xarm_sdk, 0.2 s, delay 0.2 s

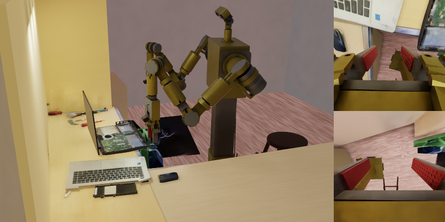R 412 -428 43, -1 2 -100, -4 -100 -2, 83. L 462 447 111, 0 1 -100, 30 -95 0, 53. Base. Camera 570 2086 848, -10 -93 -34, -99 11 0
right.set_servo_cartesian([412.1, -427.8, 42.6, -178.8, 0.4, -2.2])
right.set_gripper_position(850)
left.set_servo_cartesian([462.2, 446.7, 110.7, -179.8, -0.3, 17.7])
left.set_gripper_position(538)
base.move(0.0, 0.0, 0.0)

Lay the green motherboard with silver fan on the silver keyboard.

right.set_servo_cartesian([411.9, -428.0, 42.7, -178.9, 0.4, -2.2])
left.set_servo_cartesian([462.4, 446.9, 111.0, -179.8, -0.4, 17.7])
left.set_gripper_position(557)
base.move(8.2, -18.0, -1.7)
